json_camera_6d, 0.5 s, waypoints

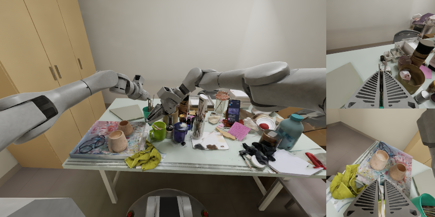R -75 63 731, -71 63 31, -34 -69 64, 14. L -97 -67 892, 28 12 95, 94 15 -30, 6. Base. Camera 594, -1 -86 -50
{"right": {"position": [-0.075, 0.063, 0.731], "rotation": [-0.615, -0.349, -0.707, -0.340, -0.691, 0.637], "gripper": 0.014}, "left": {"position": [-0.097, -0.067, 0.892], "rotation": [0.177, -0.981, 0.076, 0.943, 0.146, -0.299], "gripper": 0.006}, "base": [0.000, 0.000, 0.000]}

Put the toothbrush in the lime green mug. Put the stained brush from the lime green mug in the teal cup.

{"right": {"position": [-0.075, 0.064, 0.731], "rotation": [-0.619, -0.350, -0.703, -0.336, -0.692, 0.640], "gripper": 0.030}, "left": {"position": [-0.096, -0.066, 0.892], "rotation": [0.175, -0.982, 0.076, 0.944, 0.145, -0.296], "gripper": 0.030}, "base": [0.000, 0.000, 0.001]}
